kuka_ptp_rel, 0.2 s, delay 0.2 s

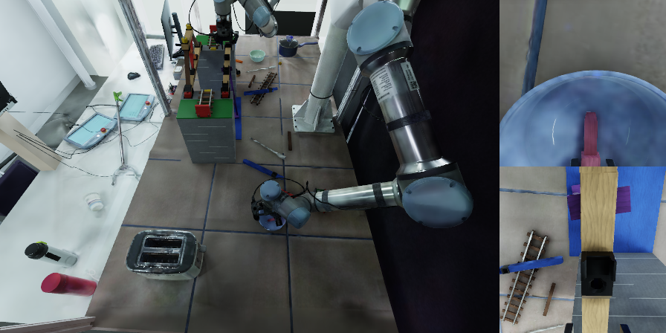R joints 49 -15 87 -145 107 -49, 560 -100 417, 2 -35 -94, 100 6 0, 44. L joints -53 -67 -93 -135 -135 -55, 257 726 32, -20 -6 -98, 21 -98 1, 27. Camera 384 1118 1019, 2 -57 -82, -100 -5 1

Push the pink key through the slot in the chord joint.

R: GRIP(44.0)
L: GRIP(24.5)
